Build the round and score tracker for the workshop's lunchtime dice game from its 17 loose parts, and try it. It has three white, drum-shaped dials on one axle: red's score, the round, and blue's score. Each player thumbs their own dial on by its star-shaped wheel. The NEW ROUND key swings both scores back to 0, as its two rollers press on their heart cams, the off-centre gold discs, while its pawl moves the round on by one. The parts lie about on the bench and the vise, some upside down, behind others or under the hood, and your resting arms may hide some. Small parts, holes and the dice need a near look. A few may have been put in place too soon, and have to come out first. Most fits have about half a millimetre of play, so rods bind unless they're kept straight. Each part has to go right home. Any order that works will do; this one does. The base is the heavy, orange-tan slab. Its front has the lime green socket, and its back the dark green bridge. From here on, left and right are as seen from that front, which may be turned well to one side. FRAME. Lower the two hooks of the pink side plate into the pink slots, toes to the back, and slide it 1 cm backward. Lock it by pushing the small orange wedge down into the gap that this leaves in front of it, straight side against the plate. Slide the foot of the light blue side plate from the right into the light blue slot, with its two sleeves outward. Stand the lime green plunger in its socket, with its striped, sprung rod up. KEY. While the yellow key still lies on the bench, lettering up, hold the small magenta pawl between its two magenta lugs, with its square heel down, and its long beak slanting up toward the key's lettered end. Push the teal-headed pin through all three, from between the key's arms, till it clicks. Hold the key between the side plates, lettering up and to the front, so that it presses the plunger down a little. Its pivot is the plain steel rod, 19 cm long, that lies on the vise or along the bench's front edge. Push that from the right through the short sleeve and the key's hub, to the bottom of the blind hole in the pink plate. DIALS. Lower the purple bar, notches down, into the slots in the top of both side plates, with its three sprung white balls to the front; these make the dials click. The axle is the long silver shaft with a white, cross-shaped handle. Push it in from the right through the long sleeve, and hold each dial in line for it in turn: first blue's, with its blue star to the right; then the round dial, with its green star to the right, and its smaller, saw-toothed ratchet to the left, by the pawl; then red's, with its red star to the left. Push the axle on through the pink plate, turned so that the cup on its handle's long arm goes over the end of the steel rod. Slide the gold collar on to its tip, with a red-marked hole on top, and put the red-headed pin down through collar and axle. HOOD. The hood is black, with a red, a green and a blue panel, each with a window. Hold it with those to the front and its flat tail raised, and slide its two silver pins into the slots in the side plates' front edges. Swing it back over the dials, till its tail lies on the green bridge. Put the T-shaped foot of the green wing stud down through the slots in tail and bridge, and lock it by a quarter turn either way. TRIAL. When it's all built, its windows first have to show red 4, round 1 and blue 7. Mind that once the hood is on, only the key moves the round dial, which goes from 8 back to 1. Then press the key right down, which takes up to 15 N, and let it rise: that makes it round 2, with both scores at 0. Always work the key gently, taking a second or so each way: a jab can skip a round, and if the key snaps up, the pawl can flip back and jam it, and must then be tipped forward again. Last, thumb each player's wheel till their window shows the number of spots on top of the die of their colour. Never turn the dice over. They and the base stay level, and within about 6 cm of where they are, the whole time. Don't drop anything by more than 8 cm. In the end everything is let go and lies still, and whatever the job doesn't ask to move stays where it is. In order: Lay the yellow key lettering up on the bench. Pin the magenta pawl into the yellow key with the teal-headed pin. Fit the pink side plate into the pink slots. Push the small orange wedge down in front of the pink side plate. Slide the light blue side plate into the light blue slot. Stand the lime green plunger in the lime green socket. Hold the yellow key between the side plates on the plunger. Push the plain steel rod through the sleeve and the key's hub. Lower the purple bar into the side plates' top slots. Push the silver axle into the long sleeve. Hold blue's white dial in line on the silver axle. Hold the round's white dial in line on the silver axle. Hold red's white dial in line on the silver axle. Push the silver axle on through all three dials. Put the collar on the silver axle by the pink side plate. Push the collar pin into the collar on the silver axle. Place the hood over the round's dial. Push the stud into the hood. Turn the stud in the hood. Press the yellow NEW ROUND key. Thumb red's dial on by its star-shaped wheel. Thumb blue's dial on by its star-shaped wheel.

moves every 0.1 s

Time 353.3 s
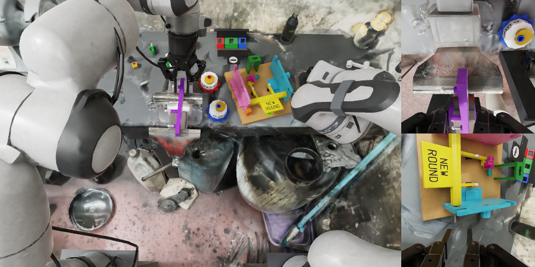C567 R586704374487584553478445581024e598573263 L486687359496587450600500493033e445592289

L499507492
L499507492
L499504493
L499502494
L499500495
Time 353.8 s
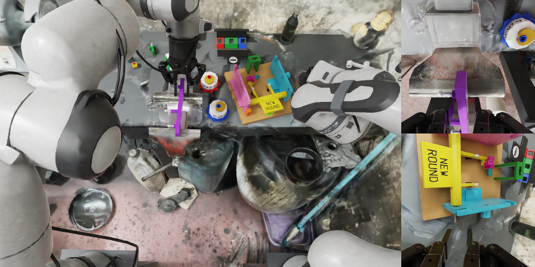C567 R586704374487584553478445581024e598573263 L486689358496587450600501493033e445591288

L499499496
L499498496
L499499496
L498499495
L498501493
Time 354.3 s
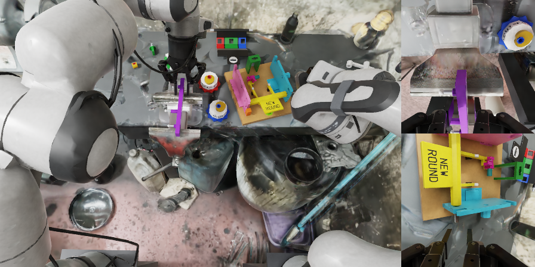C567 R586704374487584553478445581024e598573263 L487688358497588453600500494033e445589287

L498503494
L499504496
L500504498
L501502500
hold
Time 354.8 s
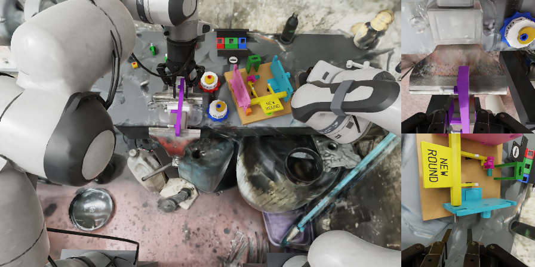C567 R586704374487584553478445581024e598573263 L486689356497588453600500494033e444588286

L501499502
L502499502
L502499502
L501499502
L502499502
L501499502
L501500502
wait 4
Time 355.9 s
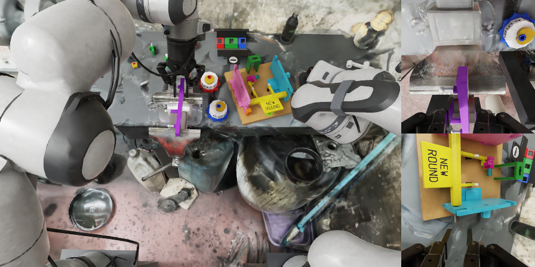C567 R586704374487584553478445581024e598573263 L486689357497588453600500494033e444588286

L500501500498500500468
L500501500498500500468
L500501500498500500471
L500500499498500501481
L499499499499500501488
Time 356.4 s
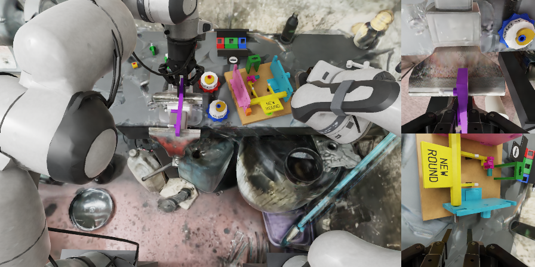C567 R586704374487584553478445581024e598573263 L486689357498588452600499494013e445589286

L499499499499500500488
L499499499500500500488
L499499499
L499499499
L499499499
L499499499
L499495499
L499492499
L500481499
L500471499
L501462499
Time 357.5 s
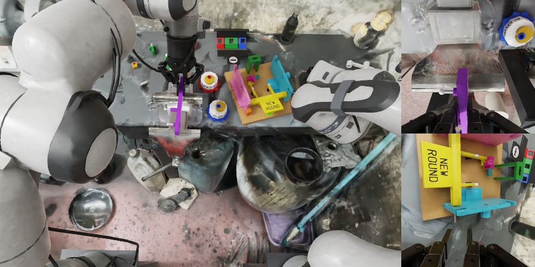C567 R586704374487584553478445581024e598573263 L486686357497587451600499493013e445589287

L501458499
L500467498
L500478498
L500488497
L500494497
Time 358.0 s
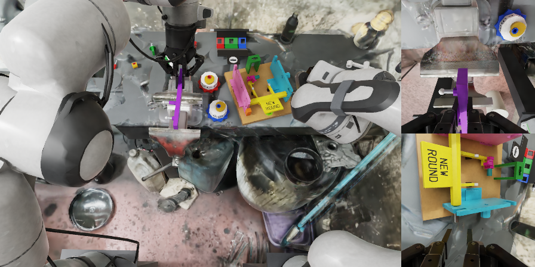C567 R586704374487584553478445581024e598573263 L486678358497588452600499493013e444587285

L501495497
L501496497
L501496497
L501496497
L501496497
L501497497
L500499498
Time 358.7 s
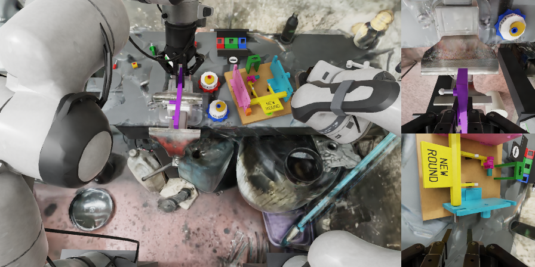C567 R586704374487584553478445581024e598573263 L486676358498588452600499494013e444587285

L500501498
L499502498
L500502499
hold
hold
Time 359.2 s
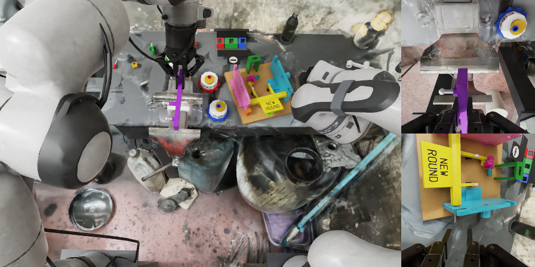C567 R586704374487584553478445581024e598573263 L486676357497587452600500494013e444586284

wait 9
L507500506500492500490
L514500511500484500490
L521500516500477500490
L524501521500474500490
L527502526500473500490
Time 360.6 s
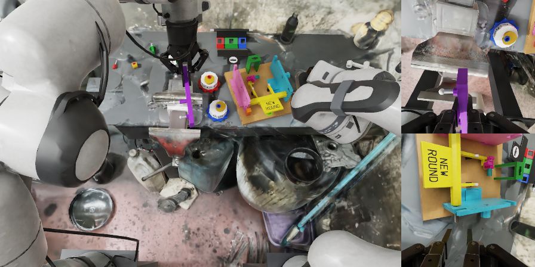C567 R586704374487584553478445581024e598573263 L492675359509588453599499517013e443587285

L528505528500473500490
L529507530500473500490
L530508531500473500490
L531509532499473500490
L532509532499473500490
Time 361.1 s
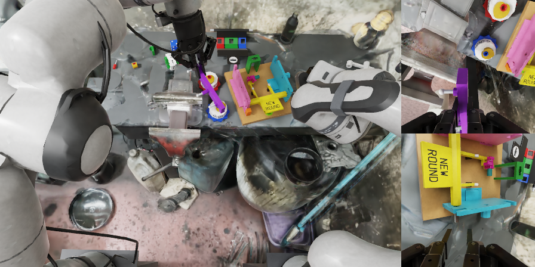C567 R586704374487584553478445581024e598573263 L502676367526587459587498550013e443589287

L532511533500474500490
L533512533500474501490
L534513533500474501490
L535514532500473501490
L535516532500473501490
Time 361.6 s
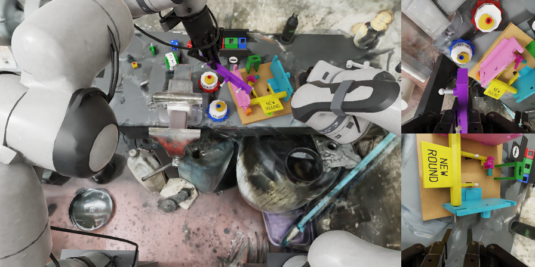C567 R586704374487584553478445581024e598573263 L514678377539587470564498577013e445591289

L535518532500474501490
L534521531500474501490
L533523531500474501490
L533525530500473501490
L532527529500473501490
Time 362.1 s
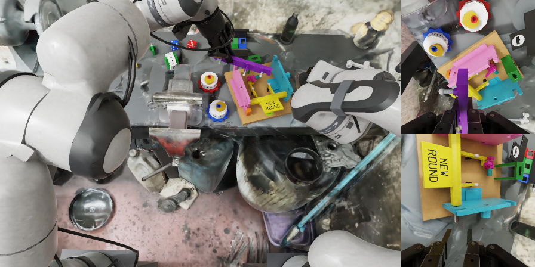C567 R586704374487584553478445581024e598573263 L525683387548586485533499595013e449595290

L531529527500474502490
L530531526500474502490
L529533525501474502490
L526534524501476501490
L520528518501482501490
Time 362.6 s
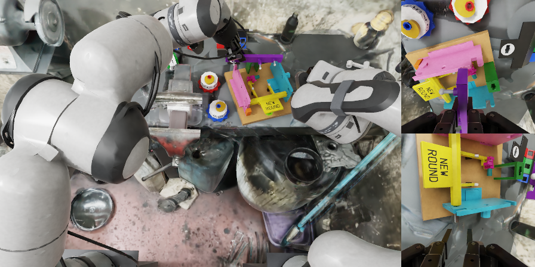C567 R586704374487584553478445581024e598573263 L536692395550586501499500600013e455599290

L516526515501485502490
L513522514501487502490
L512520514502489502490
L512518512502491502490
L510515509502494502490
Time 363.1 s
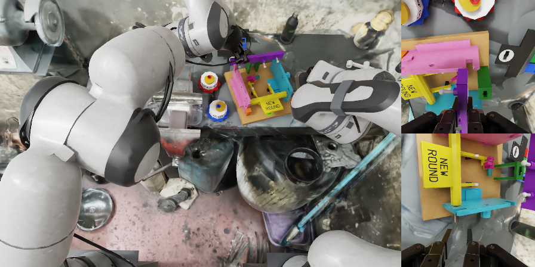C567 R586704374487584553478445581024e598573263 L539698398549587508483501598013e458602291

L509514508502495502490
L508513509502496501490
L509513509502496501490
L509515509502496502490
L510515509502495502490
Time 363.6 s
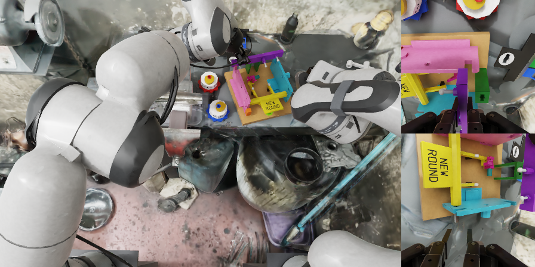C567 R586704374487584553478445581024e598573263 L540701400549587511475501597013e460604291

L510513508502497502490
L509510507503499502490
L508508507503500502490
L507506507503501502490
L506506507
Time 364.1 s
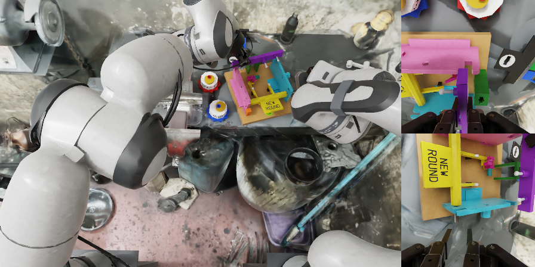C567 R586704374487584553478445581024e598573263 L541703400548587513473501596013e461605291

L506506506
L507506505
L506505504
L504503503
L500501503
